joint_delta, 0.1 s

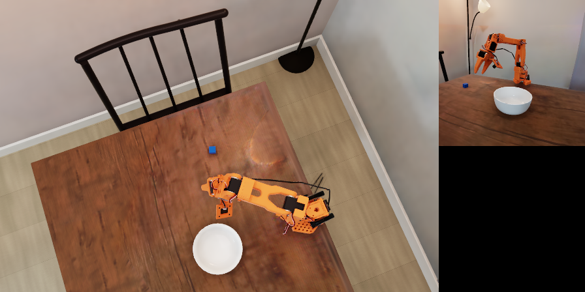R joints 38 3 -3 72 31, 197 -157 109, 23 -20 -95, -95 18 -27, 34. Camera 229 -25 1198, -8 -20 -98, -93 36 0

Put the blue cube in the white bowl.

R551564446511534501
